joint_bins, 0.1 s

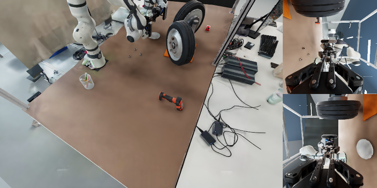R joints 22 6 20 -148 128 108 -71, 283 -9 259, -2 100 0, 0 0 -100, 20. L joints -45 4 0 -151 -132 108 72, 285 19 259, 3 -100 0, 0 0 100, 20. Camera 853 -1130 863, -29 48 -83, 87 50 -2

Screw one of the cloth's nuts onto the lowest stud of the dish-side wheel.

128 128 128 128 128 128 128 1 128 128 128 128 128 128 128 0
